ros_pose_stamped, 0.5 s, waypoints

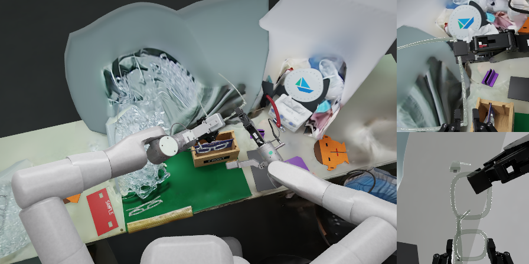R 546 -181 301, 82 50 28, -47 31 83, 46. L 517 -96 269, 53 -68 -50, -85 -43 -32, 16. Camera 73 -12 1133, 44 -2 -90, -6 -100 -1
right_pose: {position: {x: 0.5462, y: -0.1806, z: 0.3013}, orientation: {x: 0.148, y: 0.583, z: 0.569, w: 0.561}}
right_gripper: {position: 0.0458}
left_pose: {position: {x: 0.5172, y: -0.0963, z: 0.2687}, orientation: {x: 0.692, y: -0.519, z: 0.484, w: 0.131}}
left_gripper: {position: 0.0163}

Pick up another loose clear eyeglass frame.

right_pose: {position: {x: 0.5462, y: -0.1806, z: 0.3013}, orientation: {x: 0.148, y: 0.583, z: 0.568, w: 0.561}}
right_gripper: {position: 0.0004}
left_pose: {position: {x: 0.4968, y: -0.0678, z: 0.2883}, orientation: {x: 0.690, y: -0.519, z: 0.488, w: 0.127}}
left_gripper: {position: 0.0187}
